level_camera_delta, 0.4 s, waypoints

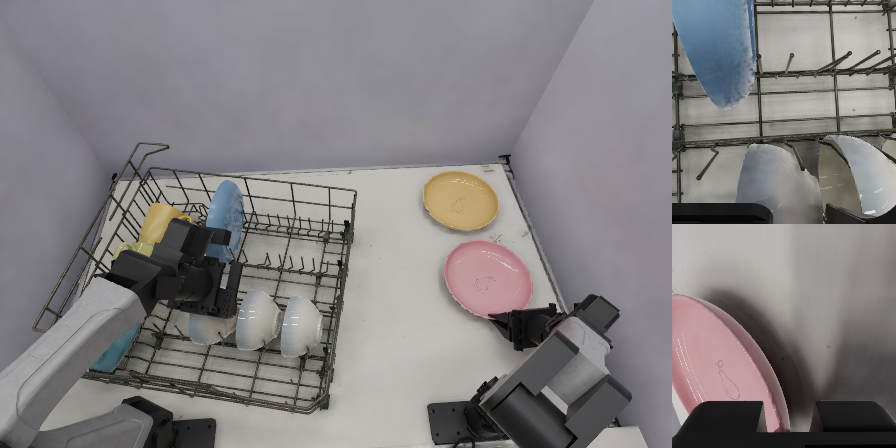R 339 816 320, -12 79 60, 6 61 -79, 6. L -236 717 298, 14 91 38, 98 -7 -20, 74. Camera 844, 0 82 57, 100 0 0

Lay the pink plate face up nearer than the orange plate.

R500497500500500500520 L500500499500500500459
